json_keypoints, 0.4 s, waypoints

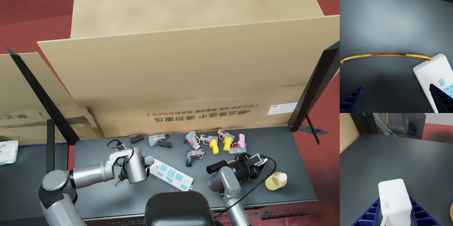R 358 -455 51, 36 -83 -42, -92 -39 -1, 34. L 345 142 117, 21 14 -97, 53 -85 0, 88. Camera 55 -11 1365, 41 -2 -91, -6 -100 -1
{"right": {"points": [314.3, -354.7, 101.2, 382.7, -444.0, 51.3, 332.6, -465.4, 50.8]}, "left": {"points": [319.5, 125.2, 232.7, 374.1, 96.0, 116.6, 316.5, 187.4, 116.7]}}

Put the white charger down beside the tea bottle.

{"right": {"points": [314.3, -354.7, 87.9, 367.2, -450.7, 37.9, 348.8, -458.7, 37.9]}, "left": {"points": [319.0, 125.5, 232.6, 374.3, 96.0, 116.9, 316.3, 187.4, 116.5]}}
